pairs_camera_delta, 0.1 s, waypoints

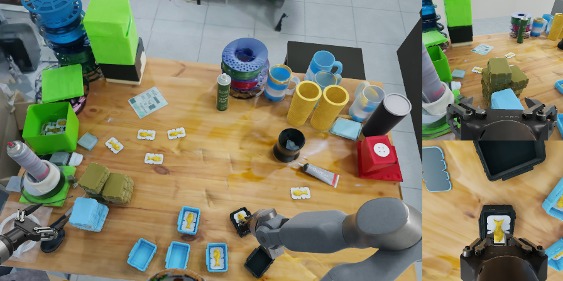R 117 291 1198, -20 12 97, -90 38 -23, 20. L -486 221 1022, 37 -33 87, 89 40 -23, 103. Camera 1233, 2 -48 -88

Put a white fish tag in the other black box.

R: position x=+1 y=+7 z=+13 rotation rx=-0.1 ry=+0.2 rz=+0.0 grip=-20
